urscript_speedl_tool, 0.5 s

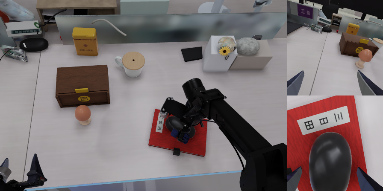R 194 819 349, -15 98 8, 47 0 88, 88. L -308 736 192, -6 14 99, 97 -24 9, 88. Camera 865, 6 86 50, 100 -7 0

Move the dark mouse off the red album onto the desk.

speedl(in_tool([-0.002, -0.004, -0.002, 0.00, 0.00, 0.00]), a=5) # right
rq_move(119) # right
speedl(in_tool([0.000, 0.000, 0.000, 0.00, 0.00, 0.00]), a=5) # left
rq_move(0) # left
